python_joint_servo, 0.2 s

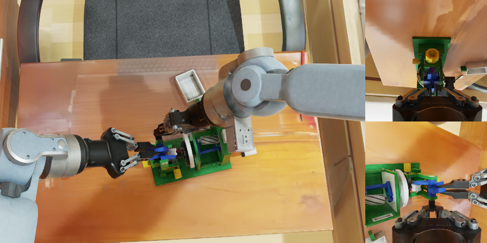R joints 14 56 -87 89 -43 20 -10, 402 29 103, 2 59 -81, -13 80 58, 12. L joints 63 -75 -25 -96 -158 -9 -75, 362 33 115, 15 -78 -61, 98 20 0, 8. Camera 102 -2 1099, 31 -2 -95, -5 -100 0
right.servo_j([0.250, 0.986, -1.527, 1.550, -0.745, 0.354, -0.168])
right.gripper.move(0.012)
left.servo_j([1.100, -1.309, -0.439, -1.668, -2.765, -0.159, -1.310])
left.gripper.move(0.008)

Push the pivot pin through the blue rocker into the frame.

right.servo_j([0.245, 0.981, -1.535, 1.567, -0.745, 0.361, -0.169])
right.gripper.move(0.000)
left.gripper.move(0.000)
